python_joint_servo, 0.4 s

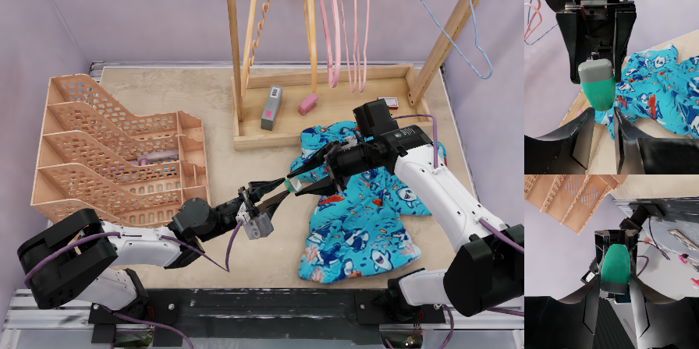R joints 19 78 65 -52 -53 76, 207 -65 245, -2 83 -55, -71 -41 -58, 35. L joints -56 81 21 71 12 35, 209 -34 216, 36 -92 18, -70 -39 -59, 22. Camera -159 9 961, 47 0 -88, 0 -100 0
right.servo_j([0.327, 1.368, 1.139, -0.911, -0.928, 1.324])
right.gripper.move(0.035)
left.servo_j([-0.980, 1.421, 0.360, 1.242, 0.215, 0.608])
left.gripper.move(0.022)

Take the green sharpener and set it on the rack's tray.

right.servo_j([0.328, 1.362, 1.136, -0.906, -0.920, 1.330])
right.gripper.move(0.022)
left.servo_j([-0.980, 1.421, 0.360, 1.240, 0.214, 0.608])
left.gripper.move(0.013)
